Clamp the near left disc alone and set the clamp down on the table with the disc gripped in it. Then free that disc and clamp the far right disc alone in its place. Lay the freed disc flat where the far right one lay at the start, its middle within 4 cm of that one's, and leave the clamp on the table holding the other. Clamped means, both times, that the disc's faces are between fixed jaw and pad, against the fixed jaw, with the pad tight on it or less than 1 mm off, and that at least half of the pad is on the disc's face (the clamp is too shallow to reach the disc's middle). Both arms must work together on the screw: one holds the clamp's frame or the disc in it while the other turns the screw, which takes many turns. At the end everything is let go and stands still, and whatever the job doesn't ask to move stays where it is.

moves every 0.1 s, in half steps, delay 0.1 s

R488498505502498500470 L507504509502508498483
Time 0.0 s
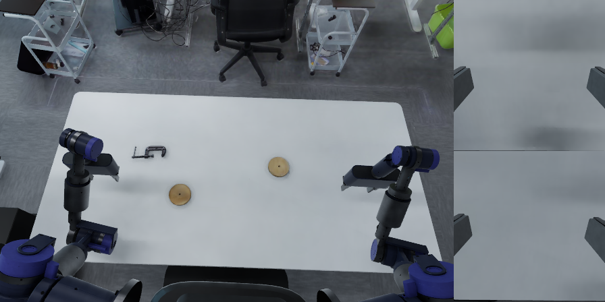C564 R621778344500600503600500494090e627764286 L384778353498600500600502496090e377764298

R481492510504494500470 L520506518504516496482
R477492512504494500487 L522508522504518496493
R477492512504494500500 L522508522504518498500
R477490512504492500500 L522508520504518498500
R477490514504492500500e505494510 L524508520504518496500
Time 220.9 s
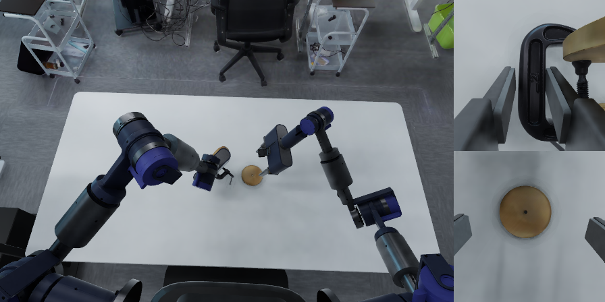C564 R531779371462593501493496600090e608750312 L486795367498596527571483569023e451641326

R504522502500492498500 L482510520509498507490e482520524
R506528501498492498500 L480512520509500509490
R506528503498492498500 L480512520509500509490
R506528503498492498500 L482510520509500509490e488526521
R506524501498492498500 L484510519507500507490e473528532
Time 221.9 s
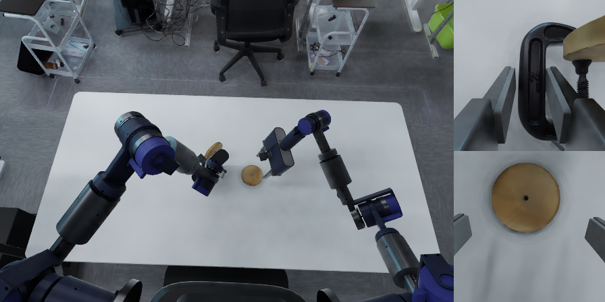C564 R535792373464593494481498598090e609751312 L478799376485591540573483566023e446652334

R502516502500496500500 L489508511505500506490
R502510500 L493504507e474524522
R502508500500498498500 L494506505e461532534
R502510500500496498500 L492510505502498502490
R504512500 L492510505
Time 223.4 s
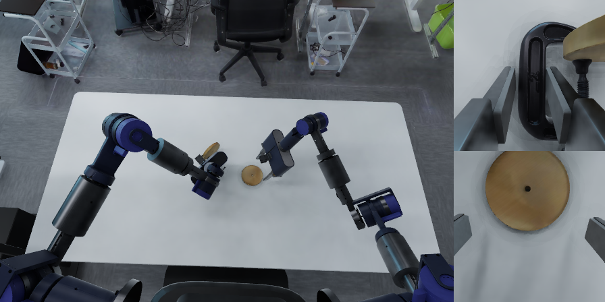C564 R536798373465593491474499596090e609751312 L476804379481588544574483565023e430671347

R500504500 L496508500
R502504502500498500500 L498508498
R502506500 L498506500e479534508
R502506500 L498506500e471544511
R502506500500498500500 L496508498
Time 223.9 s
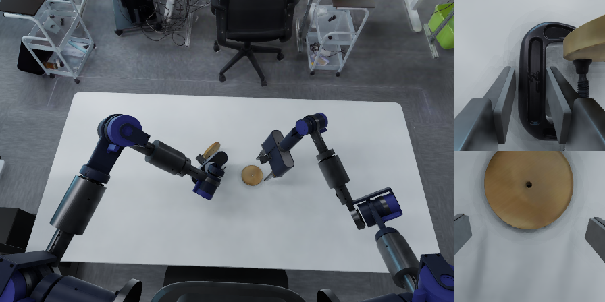C564 R536800373466594491472499596090e609751312 L476806379481588544574483566023e424679349

R502504500 L498506500
R502504500 L498504500e486526503
Le482530504
L496504500
hold
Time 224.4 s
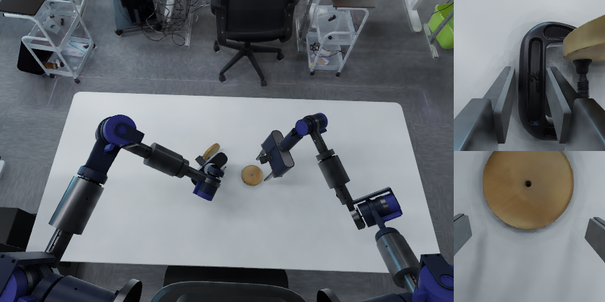C564 R536800374466594491472499596090e609751312 L475807379481588544573483566023e420685350

hold
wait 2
R500512500 L500490498500500502514
R502522500 L500478496500500502512
R502526498 L499474494500500500506
R500528498 L499474492e486494505
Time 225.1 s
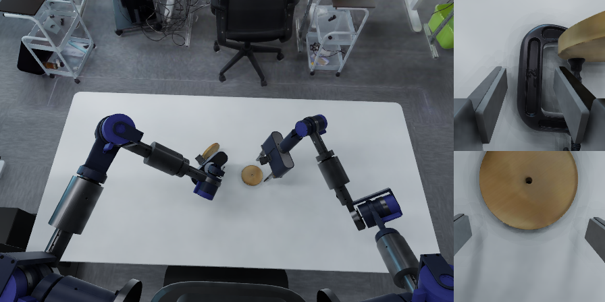C564 R536804373466594491472499596090e609751311 L475804379481588544574483566035e420684351

R494526499 L501474492e486496505
R490524497 L503474492
R481514494 L503474492
R477506492 L503474492
R475502492 L501476492
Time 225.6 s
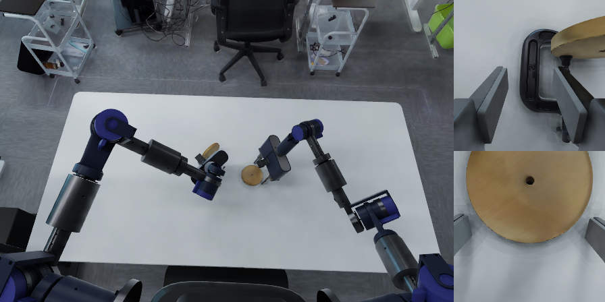C564 R534809373466594491471499596090e608753309 L476798376481588544574483566035e418681351

R477502492 L501478492
R486500495 L502488496
R496500498 L502488496
L501486494
L503484494
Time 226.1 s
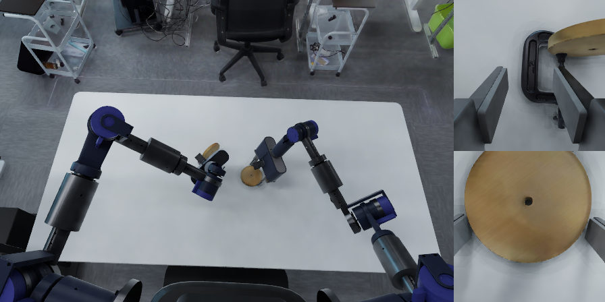C564 R530809371466594490471499596090e606753309 L476793375481588544574483566035e418678351

L502490498
L500490498500500500536
L500488498500500500536
L500488498500500500519
L500490498e508480497
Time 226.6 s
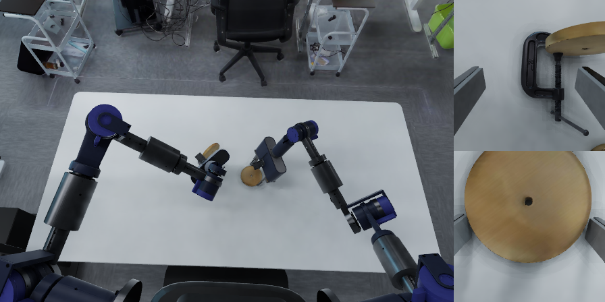C564 R530809371466594490471499596090e606753309 L477790374481588544574483566071e418675351

L502490498e510478497
L502490500
L500492500
L500494498
L500494498
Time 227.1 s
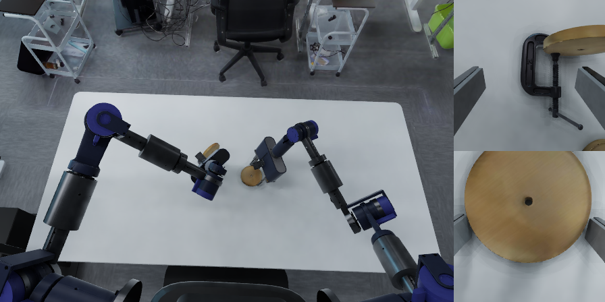C564 R530809371466594490471499596090e606753309 L477788373481588544574483566071e419672351

L500494500
L500496500
L500496500
L500494500e506484497
L500494500e508482497
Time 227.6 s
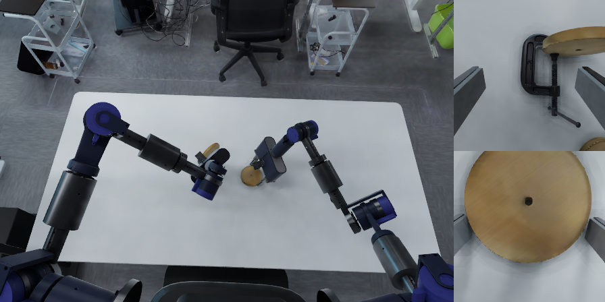C564 R530809371466594490471499596090e606753309 L477786373481588544573483566071e419671351

L500494500
L500496500
L500496500
L500496500
L498496500
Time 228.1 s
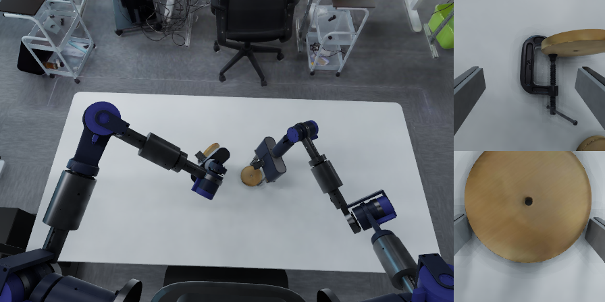C564 R530809371466594490471499596090e606753309 L477785373481588544573483566071e419669351

L500496500
L500496500
hold
Le506490497
Le506492497
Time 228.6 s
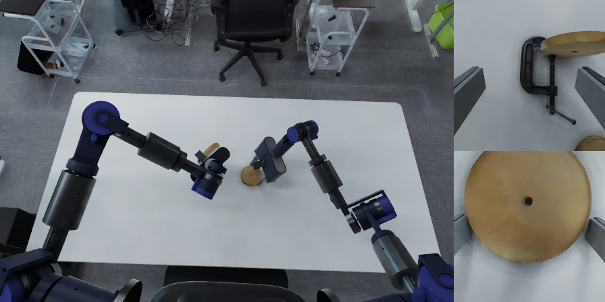C564 R530809371466594490471499596090e606753309 L477784373481588544573483566071e419668351

hold
hold
hold
R498500500500498500460
R500500500500498500460
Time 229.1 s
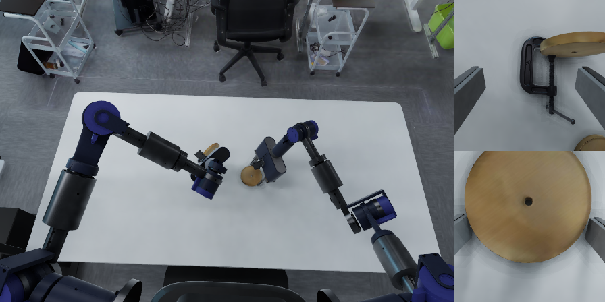C564 R530809371466594490471499596090e606753309 L477784373481588544573483566071e419667350

R500500500500500500460
R500500500500500500460
R500500500500500500460
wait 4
R504490502
R506482501
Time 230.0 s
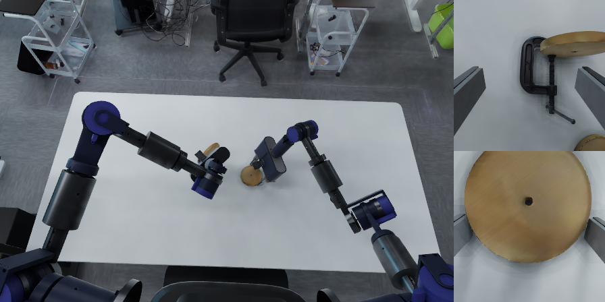C564 R530809371466594490471499596089e606753309 L477784373481588544573483566071e419667350

R514482505
R519484506
R515488507
R517494507
R523498508
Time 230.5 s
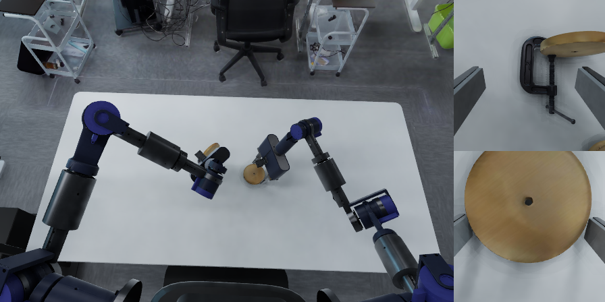C564 R534805372466594490471500596089e608752310 L477784373481588544573483566071e419667350

R527500510
R527500510
R529500510
R525498508
R525498508
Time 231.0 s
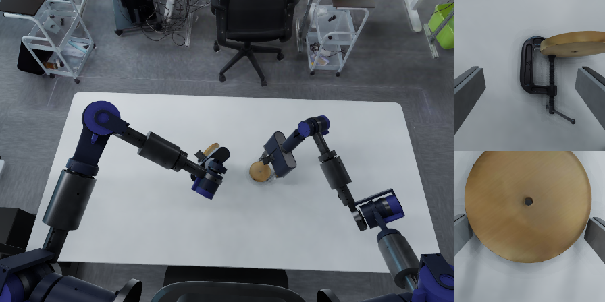C564 R540805375466594491471499596089e611751311 L477784373481588544573483566071e419667350

R527500510
R529500510
R527500510
R527500510
R525498510
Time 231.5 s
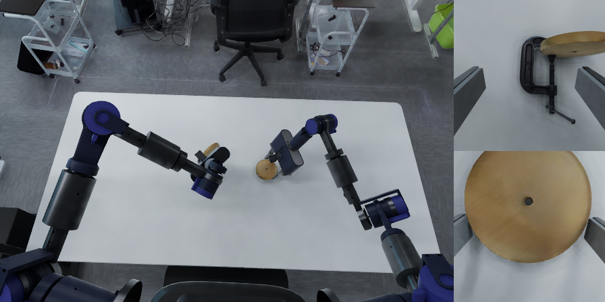C564 R547805377466594491471499596089e615751311 L477784373481588544573483566071e419667350

R525498510
R525500508
R525500508
R523500508
R521498506
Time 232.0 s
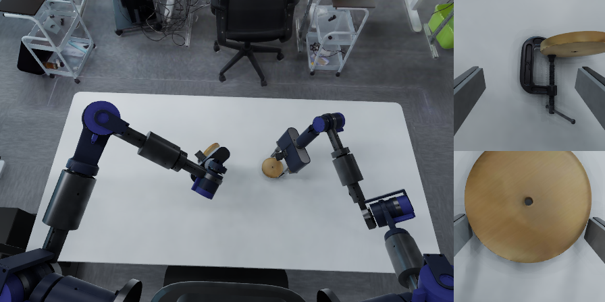C564 R553805380466594490471499596089e619750312 L477784373481588544573483566071e419667350

R517498507
R515500507
R514500505
R510498503
R508500503
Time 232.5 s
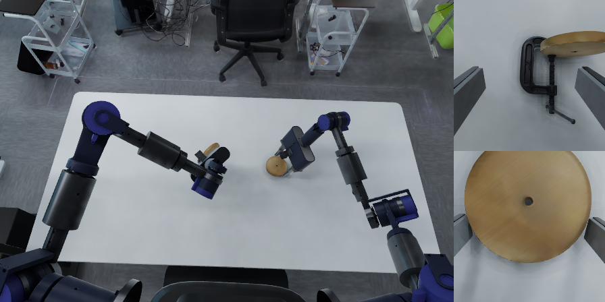C564 R557805381466594490471499596089e621749312 L477784373481588544573483566071e419667350

R508502503
R508502503
R508502503
R506500501
R504502500
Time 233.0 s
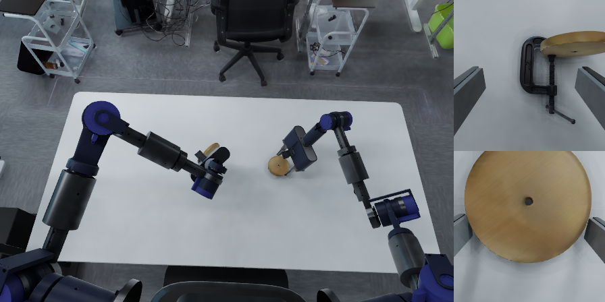C564 R560805382466594490471500596089e622749312 L477784373481588544573483566071e419667350

R502506502
R502506502
R502506500
R502506500
R502504500
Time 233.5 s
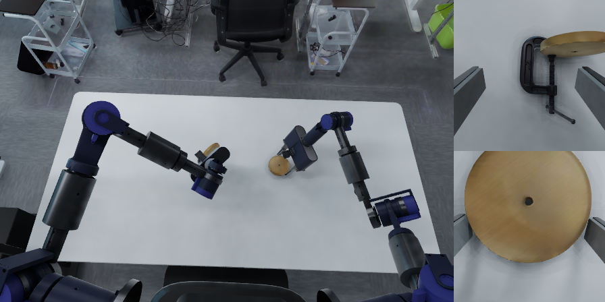C564 R560806382466594490471499596089e622749312 L477784373481588544573483566071e419667350

R500504500
R500506500
R500506500
R500504500
R500504500
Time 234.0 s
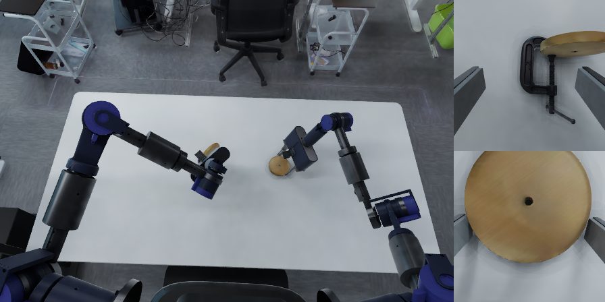C564 R561807382466594490471499596089e622749312 L477784373481588544573483566071e419667350

R500504500
R500506500
R500506500
R500504500
hold
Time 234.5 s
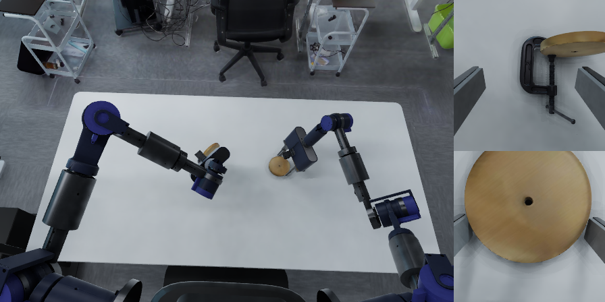C564 R561808382466594491471499596089e622749312 L477784373481588544573483566071e419667350

hold
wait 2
R504500502500500500514
R508498503
R510492503
R510488503
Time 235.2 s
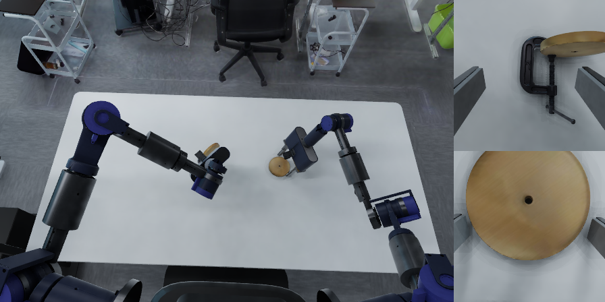C564 R562809382466594490471499596093e622749312 L477784373481588544573483566071e419667350

R506480501
R502472500
R500470500
R500472502
R502472502
